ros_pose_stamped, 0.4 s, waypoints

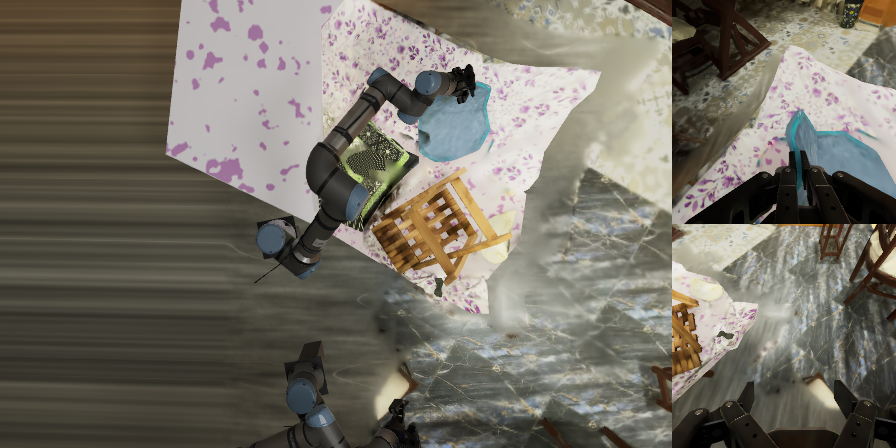R 380 -356 429, 50 2 -87, 1 -100 -2, 88. L 838 716 245, 65 6 -76, -1 -100 -9, 9. Camera 309 280 1967, -3 2 -100, 98 -19 -3
right_pose: {position: {x: 0.3797, y: -0.3565, z: 0.4292}, orientation: {x: -0.966, y: -0.002, z: -0.258, w: 0.012}}
right_gripper: {position: 0.0876}
left_pose: {position: {x: 0.8380, y: 0.7165, z: 0.2451}, orientation: {x: -0.938, y: 0.020, z: -0.343, w: 0.041}}
left_gripper: {position: 0.0094}

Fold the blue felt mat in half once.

left_pose: {position: {x: 0.8383, y: 0.7143, z: 0.2463}, orientation: {x: -0.938, y: 0.020, z: -0.344, w: 0.041}}
left_gripper: {position: 0.0000}
